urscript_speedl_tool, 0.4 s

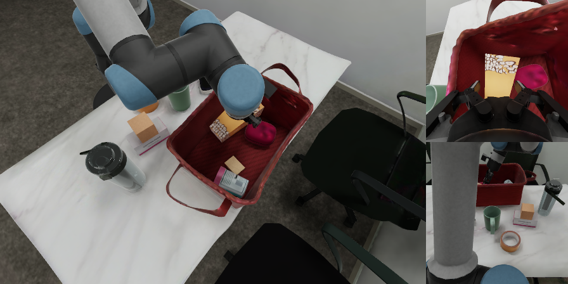R 75 487 355, 11 87 49, 75 25 -61, 85. Camera 603, -1 89 45, 100 1 0

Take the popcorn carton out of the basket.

speedl(in_tool([-0.002, 0.001, 0.012, 0.00, 0.01, 0.00]), a=5)
rq_move(0)
